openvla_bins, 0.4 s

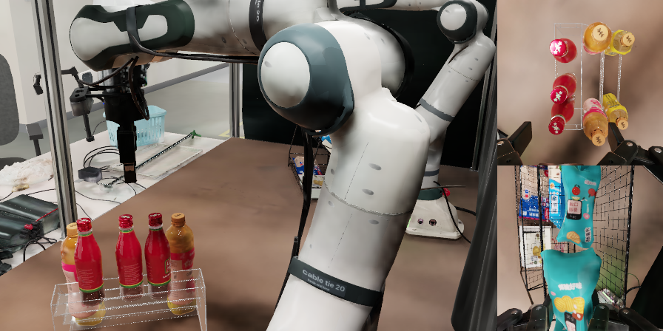R 315 -303 1826, 26 92 30, 96 -27 0, 41. L -233 17 1016, 0 94 34, -21 -33 92, 87. Camera 777, 0 -94 -34

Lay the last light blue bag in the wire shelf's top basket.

128 129 127 128 129 128 121 128 128 128 128 128 128 254
